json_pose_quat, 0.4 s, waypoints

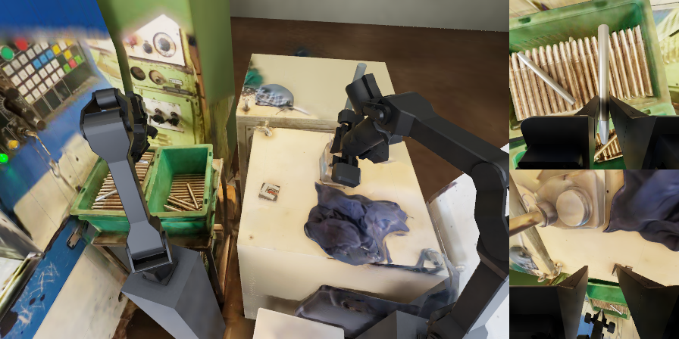R 345 -33 154, 25 35 -90, -95 -8 -30, 34. L 310 580 -12, -3 35 -94, 100 4 -1, 10. Camera -181 17 688, 62 19 -77, 29 -96 0
{"right": {"position": [0.345, -0.033, 0.154], "rotation": [0.222, -0.733, 0.643, 0.021], "gripper": 0.034}, "left": {"position": [0.310, 0.580, -0.012], "rotation": [0.133, -0.682, -0.709, -0.120], "gripper": 0.010}}

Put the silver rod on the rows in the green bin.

{"right": {"rotation": [0.221, -0.733, 0.644, 0.021]}, "left": {"position": [0.305, 0.615, -0.064], "rotation": [0.151, -0.595, -0.781, -0.114], "gripper": 0.000}}
